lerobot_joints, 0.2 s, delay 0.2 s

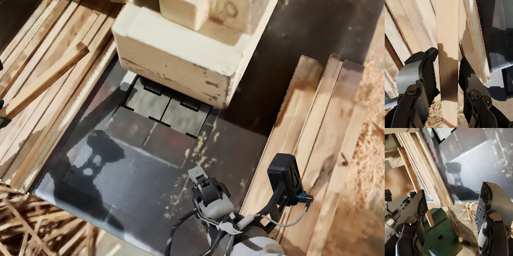R joints 26 -68 -5 -130 140 19 -62, 303 99 221, 48 52 -70, -41 -57 -71, 59. L joints 151 -24 -161 -103 -2 -28 -74, 280 529 116, 29 -21 -93, -30 -94 12, 22. Camera 207 72 764, 31 14 -94, 41 -91 0
{"right_j1.pos": 25.8, "right_j2.pos": -68.3, "right_j3.pos": -4.5, "right_j4.pos": -130.3, "right_j5.pos": 140.4, "right_j6.pos": 18.9, "right_j7.pos": -61.8, "right_grip.pos": 49, "left_j1.pos": 151.5, "left_j2.pos": -24.4, "left_j3.pos": -161.4, "left_j4.pos": -103.2, "left_j5.pos": -2.3, "left_j6.pos": -28.4, "left_j7.pos": -74.4, "left_grip.pos": 18}

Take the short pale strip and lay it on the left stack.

{"right_j1.pos": 25.8, "right_j2.pos": -68.3, "right_j3.pos": -4.5, "right_j4.pos": -130.3, "right_j5.pos": 140.4, "right_j6.pos": 18.9, "right_j7.pos": -61.8, "right_grip.pos": 50, "left_j1.pos": 151.2, "left_j2.pos": -15.5, "left_j3.pos": -156.0, "left_j4.pos": -98.6, "left_j5.pos": 2.8, "left_j6.pos": -15.2, "left_j7.pos": -66.2, "left_grip.pos": 0}
